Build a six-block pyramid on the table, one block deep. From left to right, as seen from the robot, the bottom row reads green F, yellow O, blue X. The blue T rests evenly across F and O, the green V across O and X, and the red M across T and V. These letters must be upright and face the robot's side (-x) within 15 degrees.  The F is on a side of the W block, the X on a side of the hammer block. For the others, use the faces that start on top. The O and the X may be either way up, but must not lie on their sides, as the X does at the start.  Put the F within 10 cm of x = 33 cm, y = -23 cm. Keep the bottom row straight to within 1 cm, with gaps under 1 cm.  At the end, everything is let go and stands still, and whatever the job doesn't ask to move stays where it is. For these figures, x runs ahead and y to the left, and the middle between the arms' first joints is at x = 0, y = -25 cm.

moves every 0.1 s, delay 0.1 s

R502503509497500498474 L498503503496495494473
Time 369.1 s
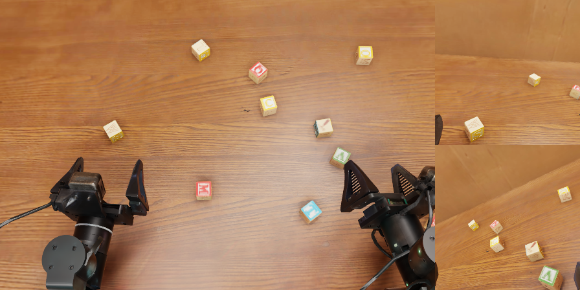C570 R560685304477520595587549510098 L452682305511509599599488490099

R504507518493500496474 L497506507492491489473
R506512524489499495487 L493508510490486484487
R505509524489498494500 L487502510490481482500
R503497526493497494500 L484495510492478480500
R502490528495496494500 L484492511493478480500
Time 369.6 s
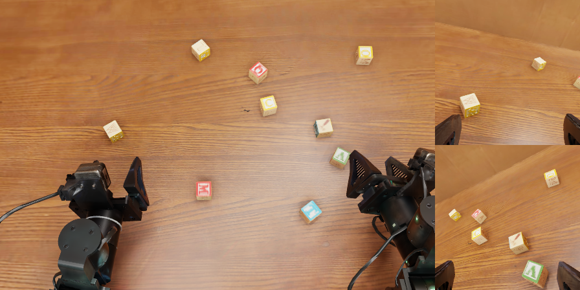C570 R562693312480537591589546502073 L452690308503526596596473505072

R504491529495497493500 L484492512494477479500
R504491530495497493500 L486493513494478479500
R505490532496497493500 L487492513494478479500
R506490533496497493500 L488493513494478479500
R506491534496498493500 L489495513494479479500
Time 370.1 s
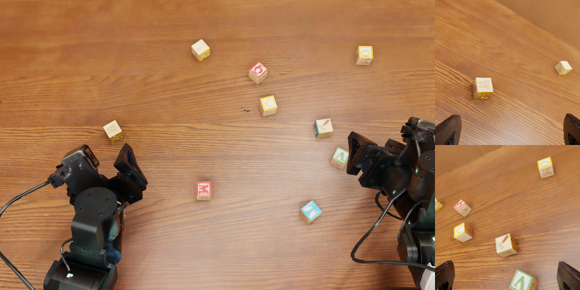C570 R564697323481553582592538497073 L448694312485546588582456537072

R506492534496498493500 L490496513494479478500
R507494533495498493500 L491496513494479478500
R508494533494498493500 L491495514495479479500
R509495534494499493500 L491495515495479479500
R510495535495499493500 L491496515495479479500
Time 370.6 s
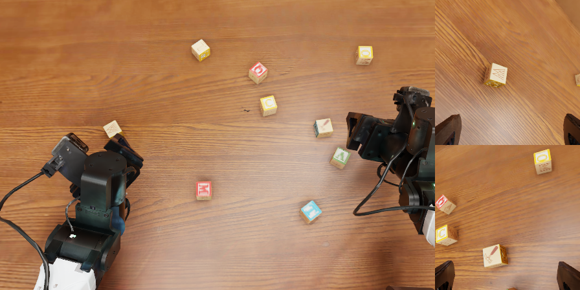C570 R565699332481565574595532496073 L445697315479563575562449560072

R509497535495499492500 L493498515494480479500
R508498534494499492500 L495497516495481478500
R508498534494499492500 L496498516494481478500
R508498535494499492500 L497499516494481478500
R508498536494498492500 L498500517494482479500
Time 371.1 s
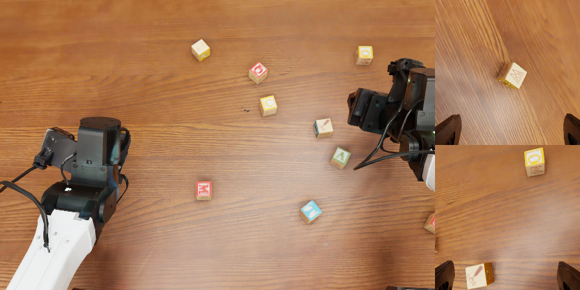C570 R569703343486577562597523492073 L442701318478580556529451582072

R508499536494498492500 L498501517494482479500
R508500536494498492500 L498502516494482479500
R508501535494499492500 L499502516493482479500
R507502535494498492500 L499502516493482479500
R506502535494498493500 L499502517493481479500
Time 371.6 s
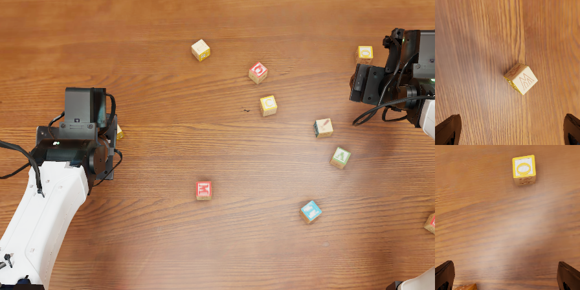C570 R572706353491585551598515491073 L440704322486591540502460592072

R506503536494498493500 L499503517493481479500
R505503536494498492500 L499504517492482479500
R505505535494498492500 L499505516492482479500
R503505533494497493500 L499504515493483481500
R502503526497497494500 L501501513495487485500
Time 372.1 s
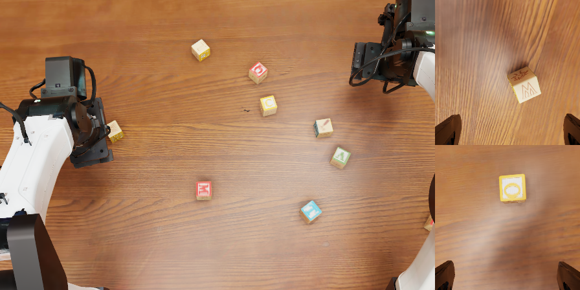C570 R575710364498592538599506491073 L439708326502597522471479593072

R501503523498498495500 L501500512496488487500
R501502520497498495500 L501500511497490488500
R500503520498498496500 L499501510497490489500
R500504518498498496500 L500501509497491491500
R499503515499498496500 L500500508497492492500
